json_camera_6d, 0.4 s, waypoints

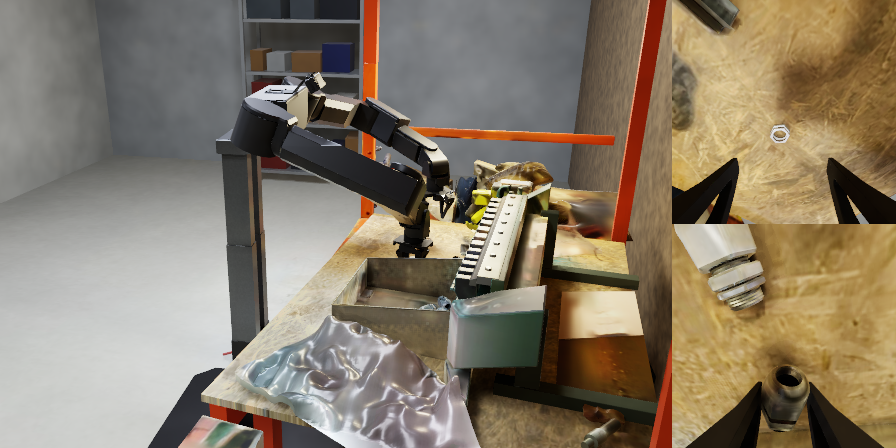R 221 133 1868, -2 95 31, 88 17 -44, 33. L 318 -26 2097, -1 94 35, -93 12 -35, 68. Base. Camera 797, 0 -94 -34
{"right": {"position": [0.221, 0.133, 1.868], "rotation": [0.473, -0.264, 0.841, 0.881, 0.168, -0.443], "gripper": 0.033}, "left": {"position": [0.318, -0.026, 2.097], "rotation": [0.374, 0.325, -0.869, -0.927, 0.123, -0.354], "gripper": 0.068}, "base": [0.000, 0.000, 0.000]}

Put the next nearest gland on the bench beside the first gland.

{"right": {"position": [0.217, 0.146, 1.875], "rotation": [0.463, -0.258, 0.848, 0.886, 0.167, -0.433], "gripper": 0.000}, "left": {"position": [0.318, -0.026, 2.097], "rotation": [0.364, 0.330, -0.871, -0.931, 0.109, -0.348], "gripper": 0.070}, "base": [0.000, 0.000, 0.000]}
